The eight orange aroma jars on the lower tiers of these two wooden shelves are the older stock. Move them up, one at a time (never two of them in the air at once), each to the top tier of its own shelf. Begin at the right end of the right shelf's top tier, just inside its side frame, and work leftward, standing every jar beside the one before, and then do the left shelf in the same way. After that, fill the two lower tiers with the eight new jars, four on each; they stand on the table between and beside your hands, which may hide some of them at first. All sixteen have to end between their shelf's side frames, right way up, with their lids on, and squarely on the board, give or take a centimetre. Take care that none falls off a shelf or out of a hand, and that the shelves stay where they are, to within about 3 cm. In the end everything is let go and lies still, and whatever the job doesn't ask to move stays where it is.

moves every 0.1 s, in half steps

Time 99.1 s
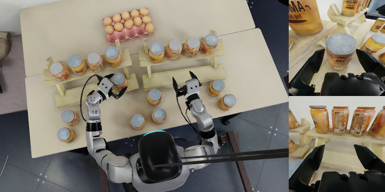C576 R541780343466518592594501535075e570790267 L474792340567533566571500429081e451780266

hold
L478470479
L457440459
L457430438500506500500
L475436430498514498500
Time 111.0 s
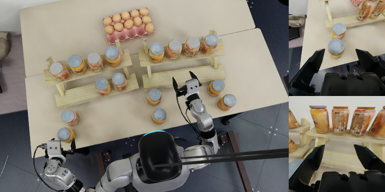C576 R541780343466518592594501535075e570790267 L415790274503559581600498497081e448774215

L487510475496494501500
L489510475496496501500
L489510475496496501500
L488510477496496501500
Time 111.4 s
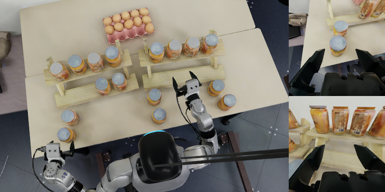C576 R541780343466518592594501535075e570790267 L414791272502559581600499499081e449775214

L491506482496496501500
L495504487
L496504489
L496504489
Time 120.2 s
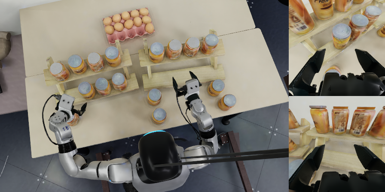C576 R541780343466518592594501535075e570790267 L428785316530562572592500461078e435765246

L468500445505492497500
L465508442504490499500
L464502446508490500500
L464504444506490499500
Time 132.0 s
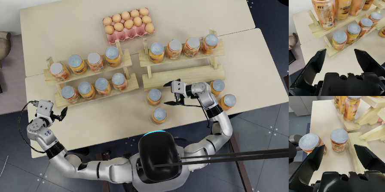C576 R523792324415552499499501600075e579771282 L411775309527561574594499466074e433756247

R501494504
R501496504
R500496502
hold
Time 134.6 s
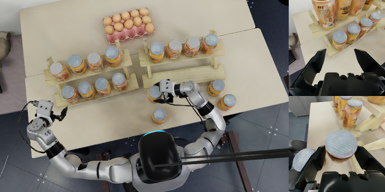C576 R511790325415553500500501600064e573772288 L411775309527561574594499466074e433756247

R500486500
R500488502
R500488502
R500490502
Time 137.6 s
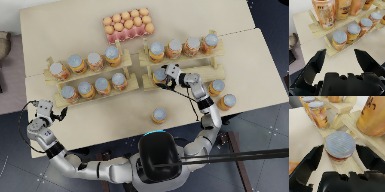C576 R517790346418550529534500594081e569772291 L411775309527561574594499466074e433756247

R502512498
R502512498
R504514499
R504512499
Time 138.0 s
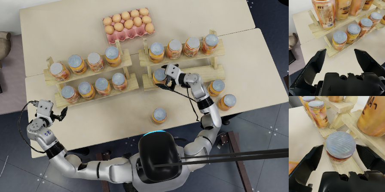C576 R517790346419551529533500594082e569772291 L411775309527561574594499466074e433756247

R502508498
R500506498
R500504498
hold
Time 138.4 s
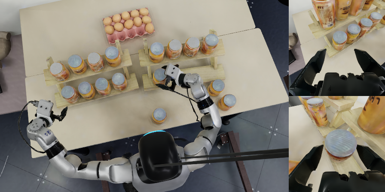C576 R518791346419552529534501594082e570772291 L411775309527561574594499466074e433756247

hold
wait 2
R531466488
R562434478
R567416452500490502500
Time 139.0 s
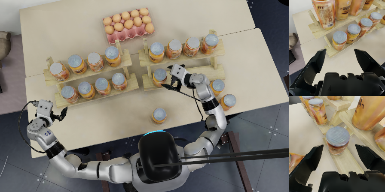C576 R525786343421554530534499594082e574769288 L411775309527561574594499466074e433756247

R549420428499478506500
R523460417499472506500
R504492417501472506500
R492508419503470507500
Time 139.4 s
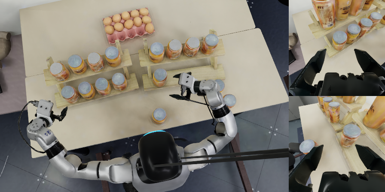C576 R531782331418554518522502597082e582766282 L411775309527561574594499466074e433756247

R494498448505480505500
R493504452505480503500
R495518444504478503500
R495526434502474502500
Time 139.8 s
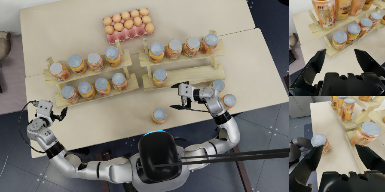C576 R530786319415553505507502600082e585768275 L411775309527561574594499466074e433756247

R495514454504480503500
R495510462504486503500
R497512465504490503500
R499512465502490500500
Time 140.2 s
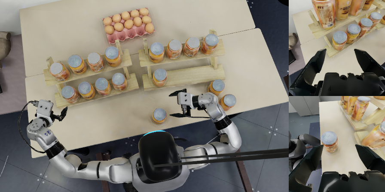C576 R528789311415552497497501600082e587770271 L411775309527561574594499466074e433756247

R499508473504492501500
R500508480502494500500
R501506484
R501506486502496500500
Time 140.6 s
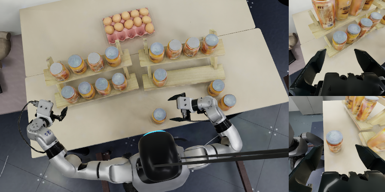C576 R528791307415552494493501600082e587770268 L411775309527561574594499466074e433756247

R501506486
R501506486502496500500
R503506486
R502502492
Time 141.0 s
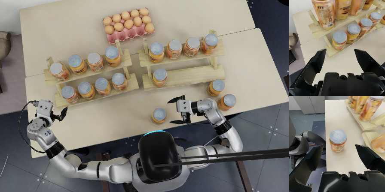C576 R528792304415552492491500600082e588771267 L411775309527561574594499466074e433756247

hold
hold
hold
hold
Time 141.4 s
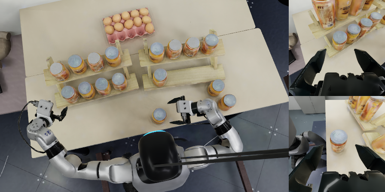C576 R528792304415552492491500600082e588771266 L411775309527561574594499466074e433756247

hold
hold
hold
R480522498
R458542496498500500500
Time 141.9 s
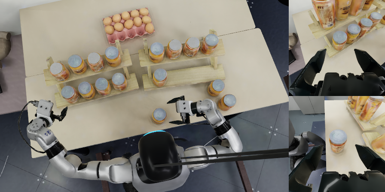C576 R526793304414551493492499600082e587772266 L411775309527561574594499466074e433756247

R463536493
R465538491
R461540492
R461538492
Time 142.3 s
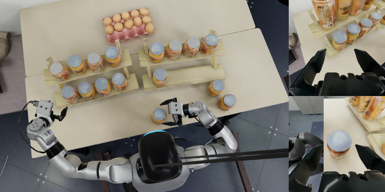C576 R519799303414551493492500600082e584776268 L411775309527561574594499466074e433756247

R471532494
R483522495
R489514496
R495506497500498500460
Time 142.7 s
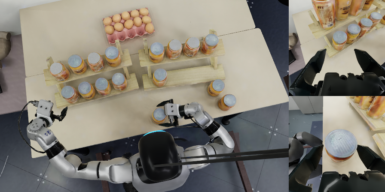C576 R516803303415552493492500600082e582778269 L411775309527561574594499466074e433756247

R495502497500498500460
R496500497500498500460
R496500497500498500460
R495500497500498500460
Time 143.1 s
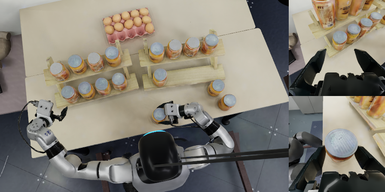C576 R516803303415552493492501600064e582778269 L411775309527561574594499466074e433756247

R496500497500498500460
R496478497
R498456498
R498422498
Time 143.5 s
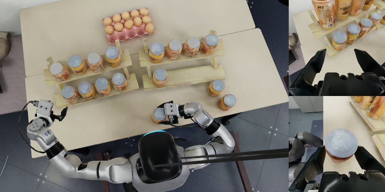C576 R516800303416554492491501600064e582777271 L411775309527561574594499466074e433756247

R496398499
R498426498
R499464496
R500490498
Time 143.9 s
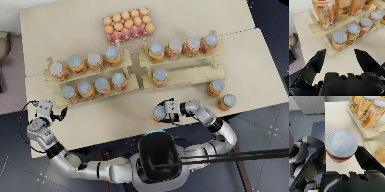C576 R516790302416553492491501600064e583773274 L411775309527561574594499466074e433756247

R500492502
R500492502
R500492502
R500494502
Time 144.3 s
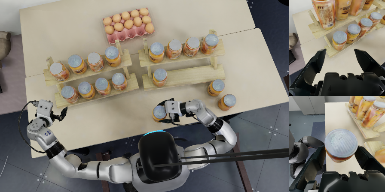C576 R516789302415553492491501600064e583773274 L411775309527561574594499466074e433756247

R500496502
hold
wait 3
R515500527500512500490
R532500553502522500490
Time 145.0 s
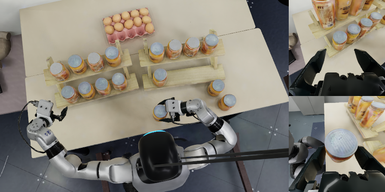C576 R516789303415552493492501600064e583773274 L411775309527561574594499466074e433756247

R538500563502528500490
R542502567502530500490
R543500572502530498490
R543500570502528498490
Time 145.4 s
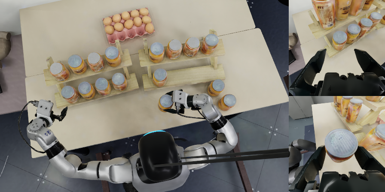C576 R524788316415551509511501599064e584772274 L411775309527561574594499466074e433756247

R543500572502530498490
R544498576502532498490
R539498571502530498490
R538500573502530498490
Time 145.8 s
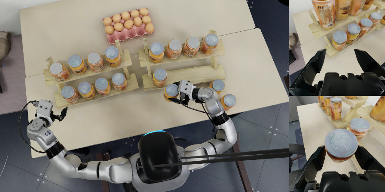C576 R530788328417551524528500596064e583772276 L411775309527561574594499466074e433756247

R540504575500530498490
R537506569500528498490
R530510563498526498490
R522508555500522498490
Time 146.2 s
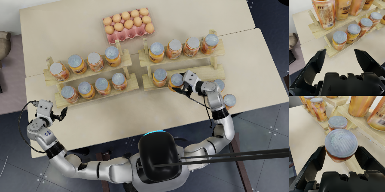C576 R536788340422550537543501590064e581771280 L411775309527561574594499466074e433756247

R518506553500520498490
R514508533501512496490
R505506527501506496490
R497504524
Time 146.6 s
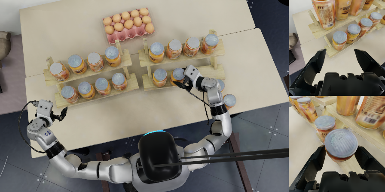C576 R537789346425551542550501587064e578771283 L411775309527561574594499466074e433756247

R495504525
R496506518
R498510510
R499512504
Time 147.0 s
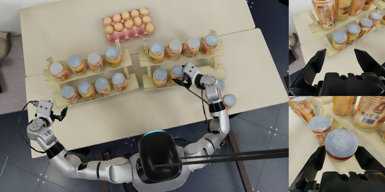C576 R537790349425551543550501586064e577771285 L411775309527561574594499466074e433756247

R500508502
R500508500
R500512500
R498512498500500498520
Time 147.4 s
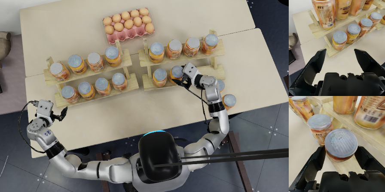C576 R537791349425551542550501587065e576772285 L411775309527561574594499466074e433756247

R498508498500500498520
R498504498498498498516
R500506498
R502506498
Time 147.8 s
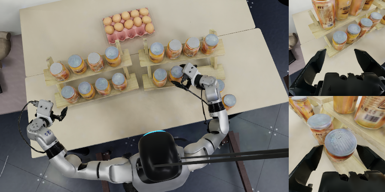C576 R536791349425550542550501587082e576772285 L411775309527561574594499466074e433756247

R500506498
R500506500
R500504500
hold
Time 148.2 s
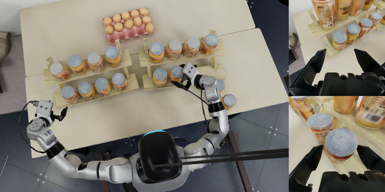C576 R536792349425551542549501587082e576772285 L411775309527561574594499466074e433756247

hold
hold
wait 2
R530466484
R557432469502500500500
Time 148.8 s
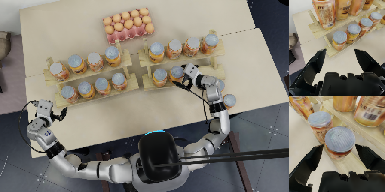C576 R540790347426553542550500587082e578770284 L411775309527561574594499466074e433756247

R567432458504506503500
R560454455501512504500
R553470460501514504500
R556474462502520502500
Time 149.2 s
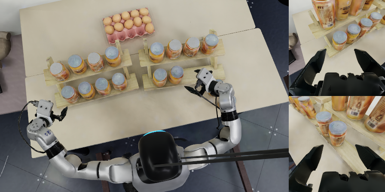C576 R551784340429554546555501584082e586767276 L411775309527561574594499466074e433756247

R563484462502524502500
R567488458502528500500
R544482476506518501500
R544484476504518499500
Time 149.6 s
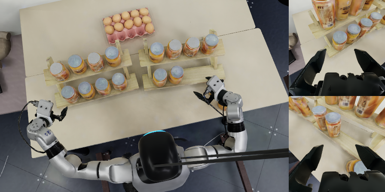C576 R562783333438555555567501574082e590767265 L411775309527561574594499466074e433756247

R555492470502522500500
R569500459498528500500
R548492475502520498500
R548494473500520498500
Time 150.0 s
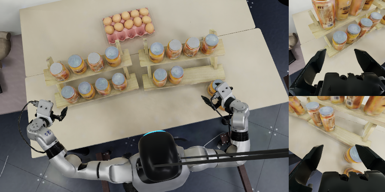C576 R572784327446556563576501565082e591768257 L411775309527561574594499466074e433756247

R560500465498524498500
R574506456496530497500
R553500472501520496500
R553504472501520496500
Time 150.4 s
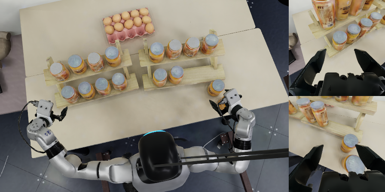C576 R581785321455557569584502554082e590768249 L411775309527561574594499466074e433756247

R562512466497524495500
R570516457495526495500
R553508470499520496500
R546510475499514496500
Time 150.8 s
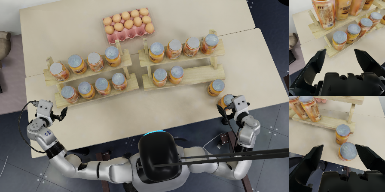C576 R590787316464558573590502543082e589769244 L411775309527561574594499466074e433756247

R542514476499512496500
R542516474497510495500
R537514477496508497500
R531510480498508498500
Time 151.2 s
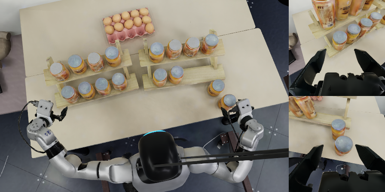C576 R595789313467559574592501539082e589769242 L411775309527561574594499466074e433756247

R526510483498508498500
R524510482496506497500
R524508484497504495500
R524510482496506497500
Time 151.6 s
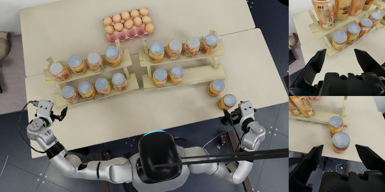C576 R598790311469559575593501537082e588770240 L411775309527561574594499466074e433756247

R524508482496506497500
R519506485496506497500
R515504489
R510504490
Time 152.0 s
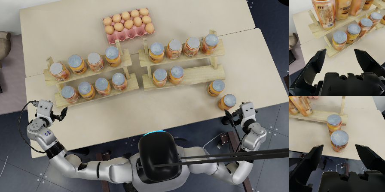C576 R599791310471559575594502535082e588770240 L411775309527561574594499466074e433756247

R510502490
R508502489
R508502491
R505500495
R503500496
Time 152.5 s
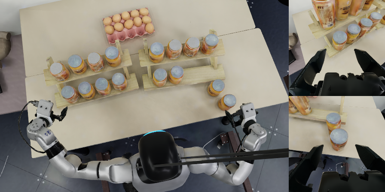C576 R600792309472560575594501535082e588770239 L411775309527561574594499466074e433756247

hold
hold
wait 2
R494522519
R488542538
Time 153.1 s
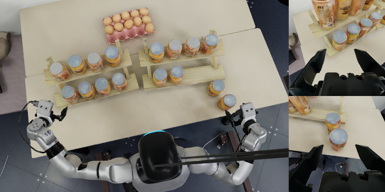C576 R600792310472560575594500534082e588770239 L411775309527561574594499466074e433756247

R482556547
R484558542
R485546532
R487536522
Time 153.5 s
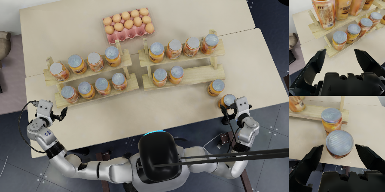C576 R597801318472560575594501534082e587774245 L411775309527561574594499466074e433756247

R491524515
R494516509
R497508505500498500460
R495504503500498500460
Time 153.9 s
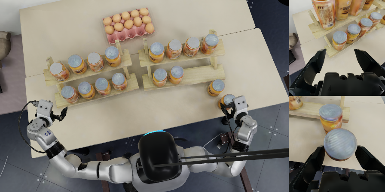C576 R597803319472560575594501534065e587775247 L411775309527561574594499466074e433756247

R495502503500498500460
R495502503500498500460
R495502503500500500460
R497502504500500500460
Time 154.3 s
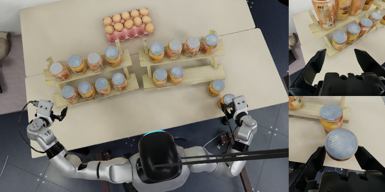C576 R597803320472560575594501534064e587775247 L411775309527561574594499466074e433756247

R498478502
R498452500
R498414500
R496384507506498501490
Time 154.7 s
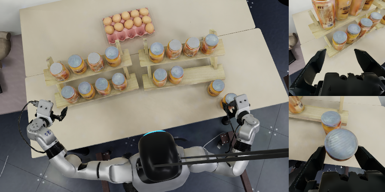C576 R597795319474563573594500534064e589771247 L411775309527561574594499466074e433756247

R495376505505498503490
R496378501505500503490
R496418501505500503490
R496458501505500503490
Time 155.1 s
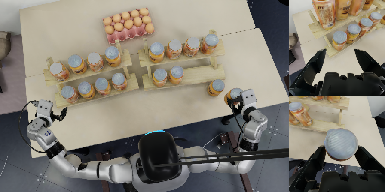C576 R597779320474562574594499534064e592763250 L411775309527561574594499466074e433756247

R498484500
R498488502
R498488502
R498490502
